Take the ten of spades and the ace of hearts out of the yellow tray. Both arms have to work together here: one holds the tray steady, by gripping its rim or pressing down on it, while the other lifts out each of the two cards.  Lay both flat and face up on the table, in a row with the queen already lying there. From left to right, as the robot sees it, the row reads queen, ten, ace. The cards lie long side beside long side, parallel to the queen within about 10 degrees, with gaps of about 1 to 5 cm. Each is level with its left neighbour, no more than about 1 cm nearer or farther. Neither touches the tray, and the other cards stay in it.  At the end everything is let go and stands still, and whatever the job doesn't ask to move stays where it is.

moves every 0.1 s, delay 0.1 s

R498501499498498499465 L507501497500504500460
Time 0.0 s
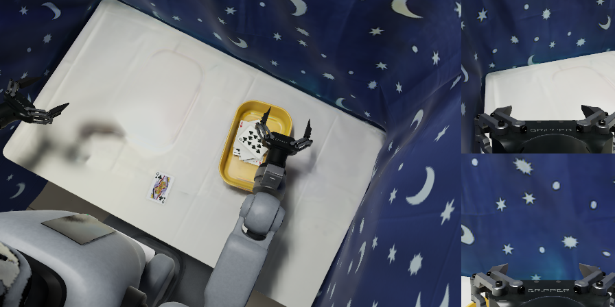C578 R544748334530528591595500469103e488739183 L392742344554556563575502434102e325698210

R497502498495496499466 L514502494501508500460
R495502497492494498473e534493490 L523504490501512500460
R494500498491492497490e542491490 L528506487501515500462e476487524
R492502497489489496500 L536506484501519500474e472487534
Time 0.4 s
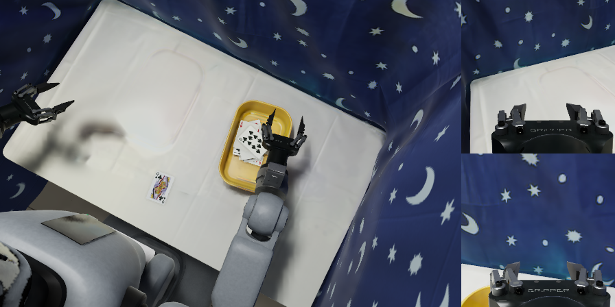C578 R542750332523537590597495477069e498737181 L402742341564554555564503423050e320697217

R490503496487488496500 L540509481501522501485
R490503495486488495500 L544509480502524501500
R490502495485487495500 L545509480502524500500
R491505493483485494500e628409502 L545509480502524500500
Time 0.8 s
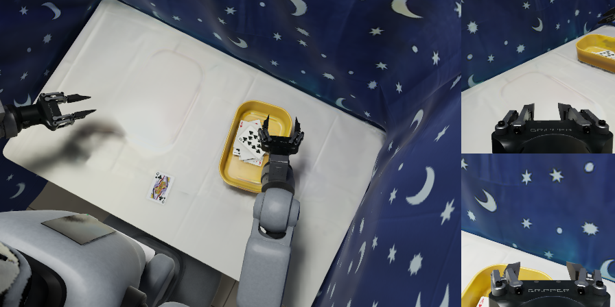C578 R537752330510553584599490495069e524724181 L420745332578554532535506406036e310695235

R493507491482485492500e605406519 L545509481502525500500
R495507491483486492500 L545509481502525500500
R494507492484486494500 L543511481502524501500
R496506493484486494500 L543512481502524501500
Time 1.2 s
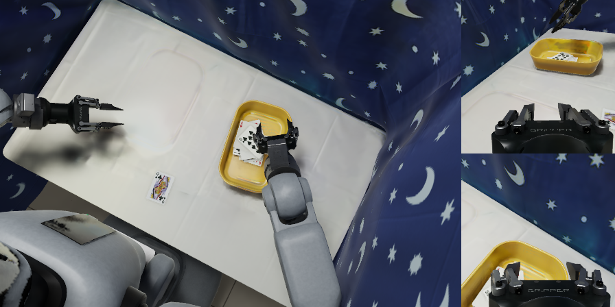C578 R532755327498572570597484519069e559692189 L439748324584553504500509400036e309698262

R497505493483487494500e533423548 L544511481502525501500
R496506493482486493500e525417556 L544512482502525501500
R497506491481485493500e517413563 L544511483502524500500
R498506490480484492500e507412568 L544512483502524500500
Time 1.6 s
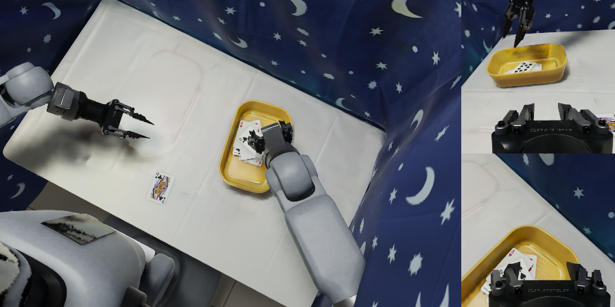C578 R526758324491584553591486539069e568666208 L457753316580554476464512407036e320706288

R502505490479484491500e497416570 L545512483502524500500
R505503493481485491500e487428567 L545512484502524500500
R503503496484487492500 L545512484502524500500
R498505495486488495500 L541513486502522501500
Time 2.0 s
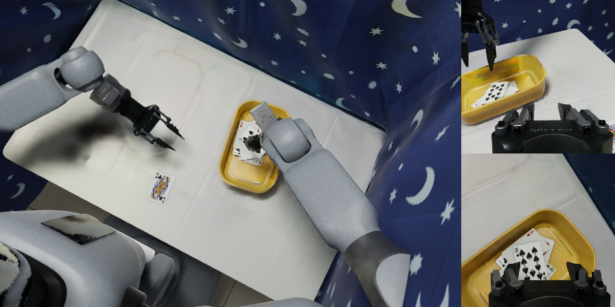C578 R524761320490596527579491561069e565641232 L475757307567555451434515427036e344718304

R497505496487489496500e477470546 L538513487501520501500e561500537
R499504498490492496500e476473541 L532512489501517501500e550491533
R499502499492493496500 L525511492501514501500
R500502498493495497500 L518509494501510501500
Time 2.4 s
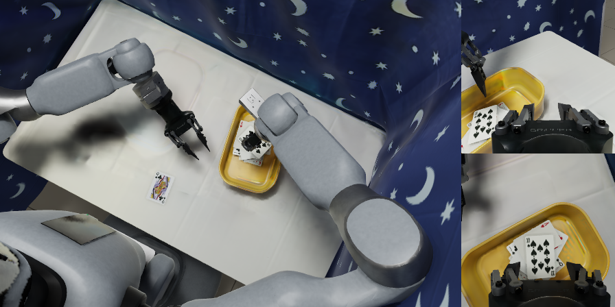C578 R522762318492599510570498571069e557631247 L489760302552556436417516447036e365719316

R501502500495496498500e481484523 L513507497501507501500e522488517
R502501501498498499500e486486515 L506504500500503501500e509488514
R503499501 L501503503
L499502501
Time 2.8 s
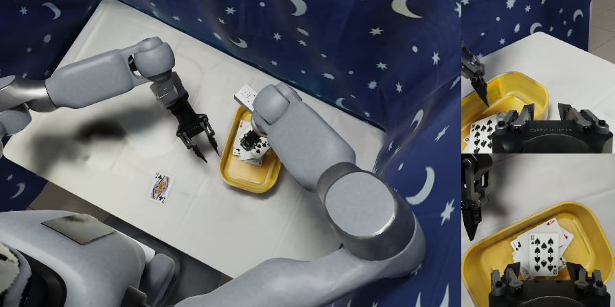C578 R522763318493600506567500574069e552627253 L492762301548557433414516452036e373716321

hold
hold
R502501500 L504506495500501500495
R503503500 L508511489500501500495
R504504500499500501500e488490511 L512515483e508498503
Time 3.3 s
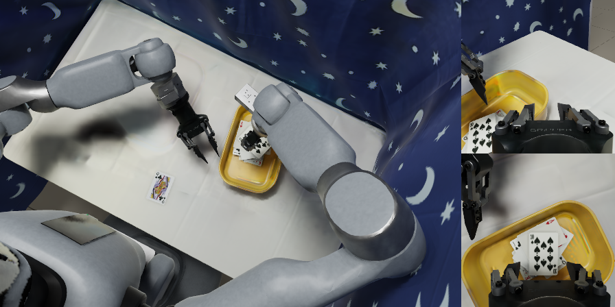C578 R522763318493600506568500574069e551626254 L494764299547557433414516452032e374717321

R505505499e485487515 L512518481500501500500e508497504
R508504499 L510517483
R507504499499500500500 L510514485
R504503500e487492512 L508511487
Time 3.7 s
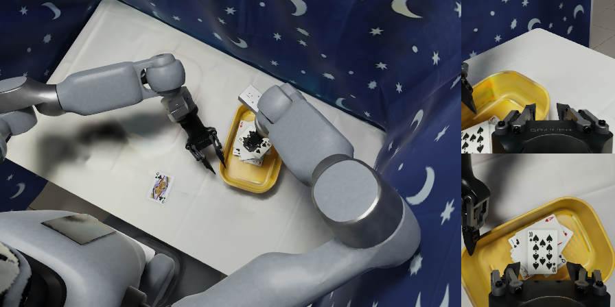C578 R523765317492600504567502574069e548623258 L499770293547557433413516453032e377717321

R504503500e484489514 L507510487e506499502
R504501500 L504506493500500500494e503496504
R503501500 L501502498500501500494
L500500502500500500488
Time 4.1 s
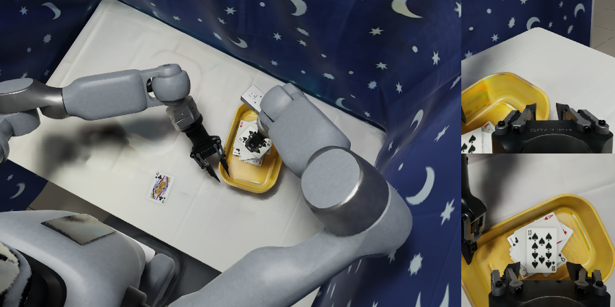C578 R524766317492600504567503574069e544621260 L501773289547557433413516453027e379717321

L500500501500500500488
L500500500500500500488
L500500500500500500489
L500500500500500500491
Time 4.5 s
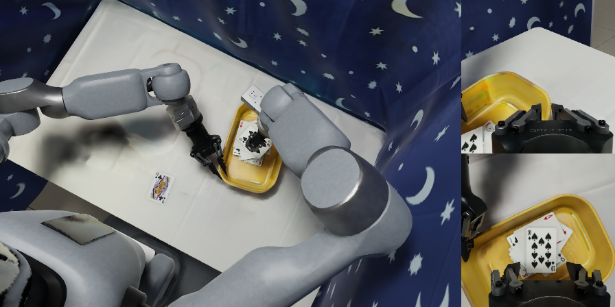C578 R524766317492600504567502574069e544621260 L501773289547557433413516453012e379717321

L500500500500500500493
L500500500500500500495
L500500500500500500495
L500500500500500500495
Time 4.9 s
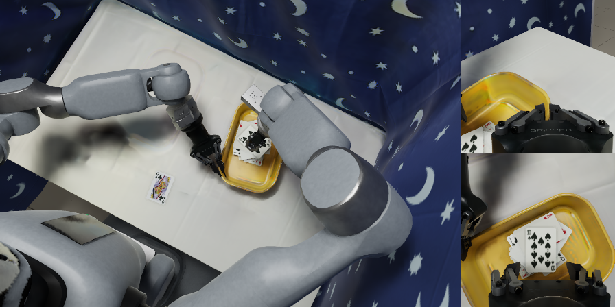C578 R524766317492600504567502574069e544622261 L501773289547557433413516453007e379717321

L500500500500500500504
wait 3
R499506501
R497513501
R495521501
R494525502499499501500e493515518
R495523502e492514517
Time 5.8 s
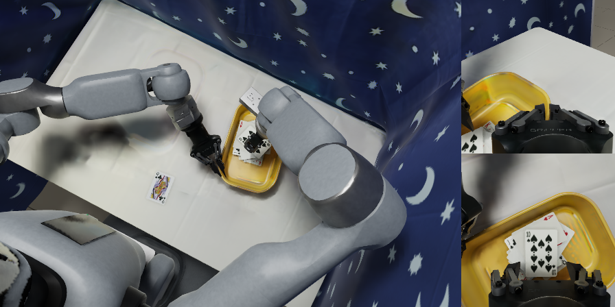C578 R523773318491600504567503574069e544625264 L501773289547557433413516453007e379717321

R499520502
R500514501
R499509500
R500506500
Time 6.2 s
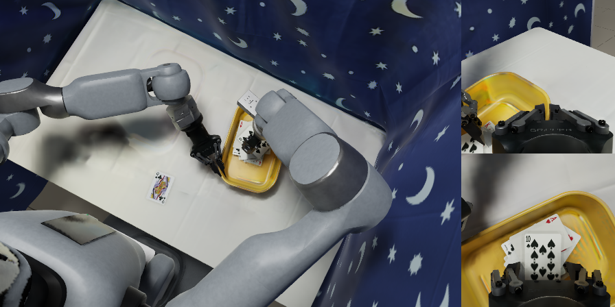C578 R522779319491600503567503574069e542630268 L501773289547557433413516453007e379717321

R500506500
R500504500500500500495
R500502500500500500495
R500500500500500500494
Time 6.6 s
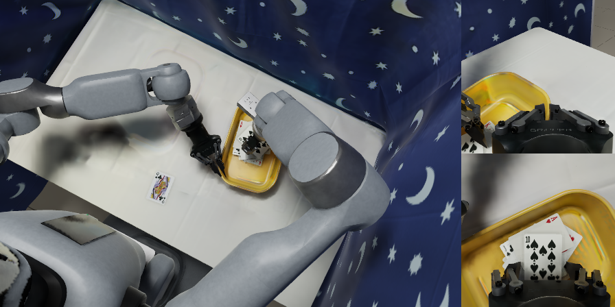C578 R522781319491600503567503574066e542631268 L501773289547557433413516453007e379717321

R500500500500500500494
R500500500500500500494
R500500500500500500494
R500500500500500500494
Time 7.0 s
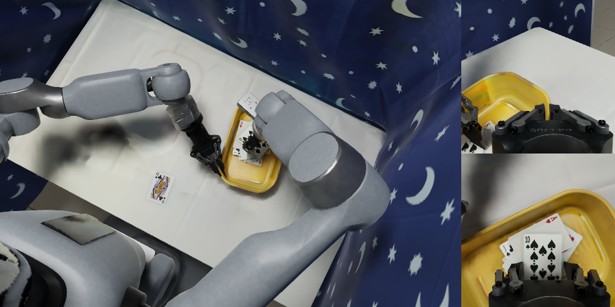C578 R522781319491600503567503574059e542631268 L501773289547557433413516453007e379717321

R500500500500500500494
R500500500500500500494
R500500500500500500494
R500500500500500500495
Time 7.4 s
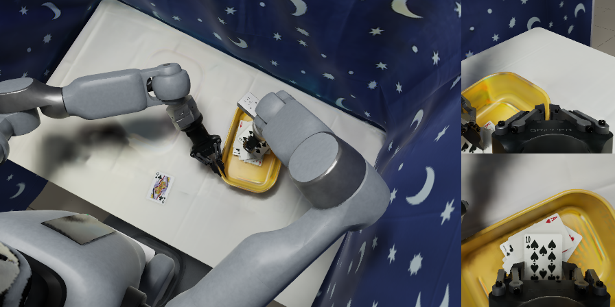C578 R522781319491600503567503574056e542631268 L501773289547557433413516453007e379717321

R500500500500500500495
R500500500500500500507
hold
hold
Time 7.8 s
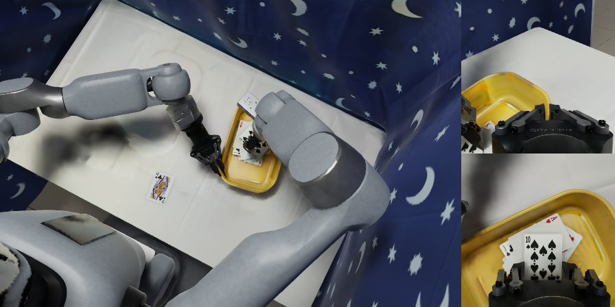C578 R522781319491600503567503574056e542630268 L501773289547557433413516453007e379717321

hold
R500488500
R500477500
R500465498
R499460494
